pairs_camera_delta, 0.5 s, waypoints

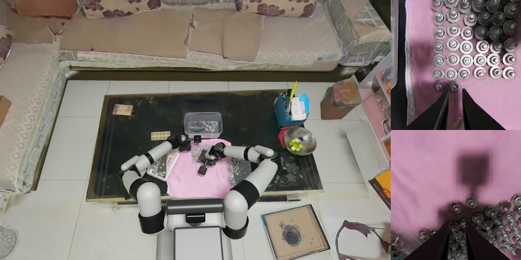R 75 198 1380, -1 49 87, -91 -37 19, 18. L -40 113 1432, 33 43 84, 10 87 -48, 16. Camera 1345, 1 -49 -87

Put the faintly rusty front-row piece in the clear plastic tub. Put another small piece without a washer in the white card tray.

R: position x=+0 y=+7 z=+5 rotation rx=+0.0 ry=-0.6 rz=-1.3 grip=+1 | L: position x=+1 y=+2 z=+3 rotation rx=+0.0 ry=+0.0 rz=+0.0 grip=+1
